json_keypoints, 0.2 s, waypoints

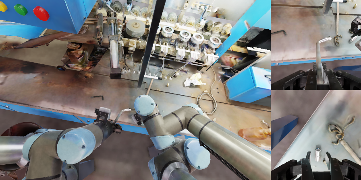R 228 -202 69, 10 -33 -94, 96 30 0, 36. L 196 25 150, 31 -29 -90, -43 -89 14, 14. Camera 70 1 768, 42 -18 -89, -19 -98 10
{"right": {"points": [216.0, -163.1, 181.6, 200.8, -210.6, 68.8, 254.8, -193.9, 68.7]}, "left": {"points": [159.2, 60.5, 258.8, 189.1, 10.1, 152.7, 203.8, 40.4, 147.9]}}

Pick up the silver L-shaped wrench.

{"right": {"points": [216.3, -163.2, 181.7, 201.2, -210.5, 68.9, 254.8, -194.1, 68.8]}, "left": {"points": [175.4, 50.4, 258.2, 208.2, 5.9, 151.3, 216.8, 23.7, 148.4]}}
